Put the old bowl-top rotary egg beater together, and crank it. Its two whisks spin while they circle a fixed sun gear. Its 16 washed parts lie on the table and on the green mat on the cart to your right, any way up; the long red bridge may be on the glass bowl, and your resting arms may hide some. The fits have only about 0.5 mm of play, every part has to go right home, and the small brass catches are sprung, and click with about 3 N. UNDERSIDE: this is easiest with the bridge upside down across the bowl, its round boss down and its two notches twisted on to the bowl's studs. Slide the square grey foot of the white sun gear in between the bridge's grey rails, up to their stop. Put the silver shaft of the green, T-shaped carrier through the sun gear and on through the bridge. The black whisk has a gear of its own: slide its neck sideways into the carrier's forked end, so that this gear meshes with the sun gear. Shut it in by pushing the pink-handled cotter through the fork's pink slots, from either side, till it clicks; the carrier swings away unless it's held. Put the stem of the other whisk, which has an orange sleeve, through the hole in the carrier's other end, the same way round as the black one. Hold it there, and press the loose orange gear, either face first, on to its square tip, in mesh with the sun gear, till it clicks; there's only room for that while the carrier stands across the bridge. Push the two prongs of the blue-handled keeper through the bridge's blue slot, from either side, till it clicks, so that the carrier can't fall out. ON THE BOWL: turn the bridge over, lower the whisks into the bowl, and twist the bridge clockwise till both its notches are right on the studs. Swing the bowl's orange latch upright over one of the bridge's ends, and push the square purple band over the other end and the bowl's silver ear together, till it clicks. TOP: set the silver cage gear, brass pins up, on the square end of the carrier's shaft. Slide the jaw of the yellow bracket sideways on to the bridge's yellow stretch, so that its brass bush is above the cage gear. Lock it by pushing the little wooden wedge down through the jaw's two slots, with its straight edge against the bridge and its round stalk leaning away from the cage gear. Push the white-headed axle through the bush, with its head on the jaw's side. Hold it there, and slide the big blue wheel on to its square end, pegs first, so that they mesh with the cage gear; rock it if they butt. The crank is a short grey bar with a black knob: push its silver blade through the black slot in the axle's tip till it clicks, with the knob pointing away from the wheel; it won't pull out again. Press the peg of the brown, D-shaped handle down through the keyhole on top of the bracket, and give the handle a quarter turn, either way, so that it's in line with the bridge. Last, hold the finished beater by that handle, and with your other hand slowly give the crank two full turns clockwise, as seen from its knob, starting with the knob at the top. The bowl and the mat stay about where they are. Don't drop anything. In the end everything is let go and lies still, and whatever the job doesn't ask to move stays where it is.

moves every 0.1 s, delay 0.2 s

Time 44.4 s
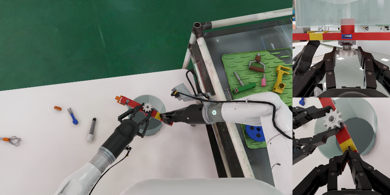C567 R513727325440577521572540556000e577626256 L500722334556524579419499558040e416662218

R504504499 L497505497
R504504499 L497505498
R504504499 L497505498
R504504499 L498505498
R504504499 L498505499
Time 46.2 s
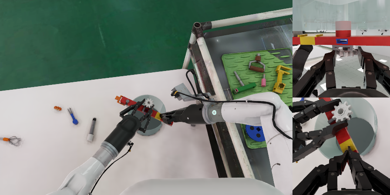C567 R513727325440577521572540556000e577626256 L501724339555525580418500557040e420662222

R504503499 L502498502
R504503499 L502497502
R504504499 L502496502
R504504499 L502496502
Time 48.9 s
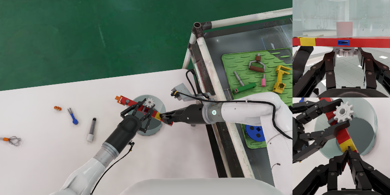C567 R513727325440577521572540556000e577626256 L502724339556521580418500557040e424663224

R504504499 L500503499
R504504499 L498502498
R504504499 L496501498
R504503499 L497501497
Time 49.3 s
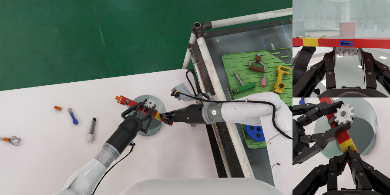C567 R513727325440577521572540556000e577626256 L502724338556521580418500557040e424663223

R504503499 L496502498
R504504499 L495502496
R504504499 L500500500
R505504499 L500500500
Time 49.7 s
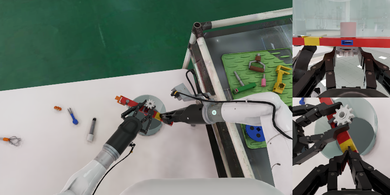C567 R513727325440577521572541556000e577626255 L502723338555521581418500557040e423663222

R505504499
R505504500 L498500501
R505504500 L497502501
R505504499 L498501501
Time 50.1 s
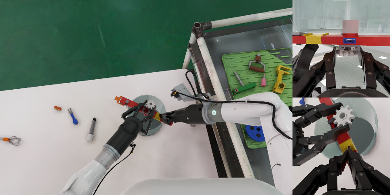C567 R513727325440577521572540556000e577626255 L503723337556521580418500557040e423663222

R505503499
R505503500
R505504500
R505504499
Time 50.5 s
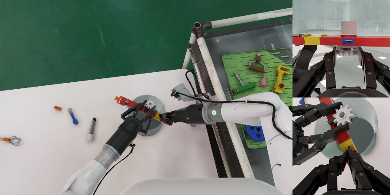C567 R513727325440577521572540556000e577626255 L502723338555521581417500556040e423663222

R505504499
R505504500
R505504500
R505503499
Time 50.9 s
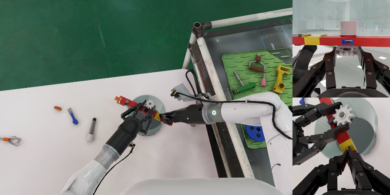C567 R513727325440577521572540556000e577626255 L502723338555521581417500556040e423663222

R505503499
R505504500
R505504500
R505504499
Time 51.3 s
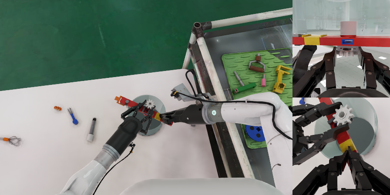C567 R513727325440577521572540556000e577626255 L502723338555521581417500556040e423663222

R505503499
R505504500
R505504500
R505504499
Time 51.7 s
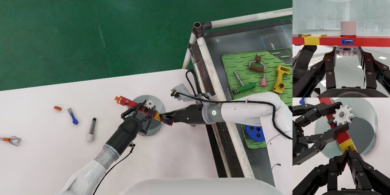C567 R513727325440577521572540556000e577626255 L502723338555521581417500556040e423663222

R505504499
R505504500
R505504500
R505504499
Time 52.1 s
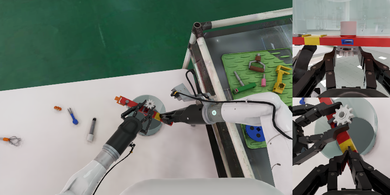C567 R513727325440577521572540556000e577626255 L502723338555521581417500556040e423663222

R505503499
R505503500
R505504500
R505504499
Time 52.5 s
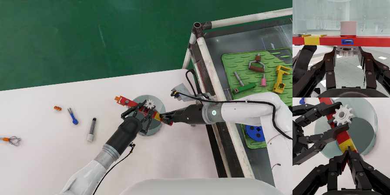C567 R513727325440577521572540556000e577626255 L502723338555521581417500556040e423663222

R505504499
R505504500
R505504500
R505503499
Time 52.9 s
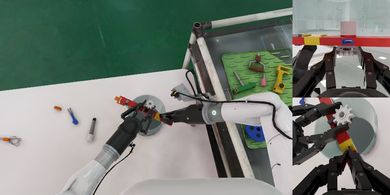C567 R513727325440577521572540556000e577626255 L502723338555521581417500556040e423663222

R505503499
R505504500
R505504500
R504504499
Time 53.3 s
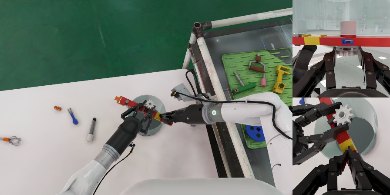C567 R513727325440577521572540556000e577626255 L502723338555521581417500556040e423663222

R504503499
R505504500
R505504500
R504504499
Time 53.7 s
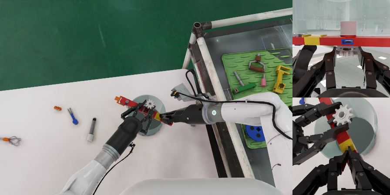C567 R513727325440577521572540556000e577626255 L502723338555521581417500556040e423663222

R504503499
R505503499
R505504500
R505504500
